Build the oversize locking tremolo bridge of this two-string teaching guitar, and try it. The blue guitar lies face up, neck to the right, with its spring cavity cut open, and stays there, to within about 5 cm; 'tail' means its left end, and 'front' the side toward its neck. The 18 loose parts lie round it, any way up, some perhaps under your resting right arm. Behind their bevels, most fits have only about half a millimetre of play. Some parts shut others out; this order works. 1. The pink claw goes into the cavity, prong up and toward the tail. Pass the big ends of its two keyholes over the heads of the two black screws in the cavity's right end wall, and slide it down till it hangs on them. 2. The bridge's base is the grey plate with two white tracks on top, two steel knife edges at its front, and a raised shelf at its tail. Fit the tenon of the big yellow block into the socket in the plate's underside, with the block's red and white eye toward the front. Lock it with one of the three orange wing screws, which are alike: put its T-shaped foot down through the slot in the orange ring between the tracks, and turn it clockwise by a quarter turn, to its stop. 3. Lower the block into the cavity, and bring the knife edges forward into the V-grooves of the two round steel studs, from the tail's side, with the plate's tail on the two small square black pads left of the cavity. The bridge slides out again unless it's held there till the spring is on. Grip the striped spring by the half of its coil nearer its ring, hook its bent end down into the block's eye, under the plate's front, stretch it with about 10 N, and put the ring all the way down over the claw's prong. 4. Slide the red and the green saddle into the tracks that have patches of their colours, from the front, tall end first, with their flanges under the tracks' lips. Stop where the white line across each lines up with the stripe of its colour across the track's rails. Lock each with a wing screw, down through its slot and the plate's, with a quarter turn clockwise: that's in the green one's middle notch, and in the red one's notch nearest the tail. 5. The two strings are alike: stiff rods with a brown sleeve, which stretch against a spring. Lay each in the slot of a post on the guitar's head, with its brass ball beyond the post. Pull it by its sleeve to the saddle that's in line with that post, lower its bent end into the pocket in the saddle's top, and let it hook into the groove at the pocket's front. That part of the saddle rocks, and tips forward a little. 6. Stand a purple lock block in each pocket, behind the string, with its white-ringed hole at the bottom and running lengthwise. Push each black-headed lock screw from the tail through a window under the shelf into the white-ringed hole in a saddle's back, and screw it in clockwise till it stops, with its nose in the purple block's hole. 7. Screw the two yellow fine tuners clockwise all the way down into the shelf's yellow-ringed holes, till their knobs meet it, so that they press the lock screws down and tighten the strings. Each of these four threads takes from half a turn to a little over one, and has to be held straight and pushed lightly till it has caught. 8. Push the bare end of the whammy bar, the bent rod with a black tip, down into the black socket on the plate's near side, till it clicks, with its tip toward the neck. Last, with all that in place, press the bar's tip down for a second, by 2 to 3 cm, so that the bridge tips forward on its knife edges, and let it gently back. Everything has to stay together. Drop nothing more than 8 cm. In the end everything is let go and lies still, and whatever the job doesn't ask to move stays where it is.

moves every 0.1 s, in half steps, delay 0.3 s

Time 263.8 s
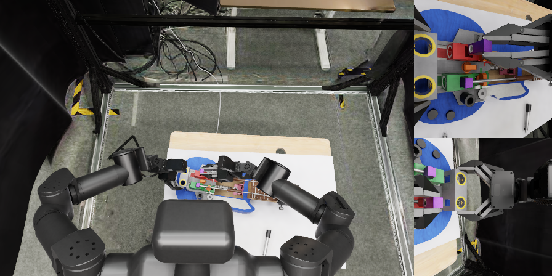C569 R503801329416553512514500599016e599728268 L484812325560579492486500401088e396720282

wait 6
R502506500
R504512499498500498490
R504512499
R500506498
R500504498
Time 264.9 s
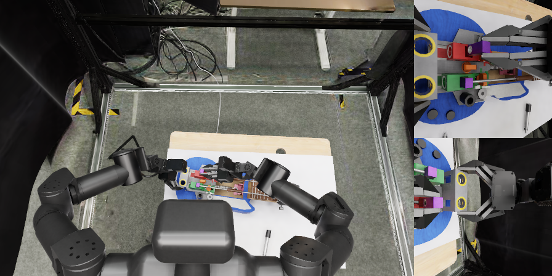C569 R503802328416553512513500599016e599728268 L484812325560579492486500401088e396720282

R500510500
R498516500
R498512498
R498512498
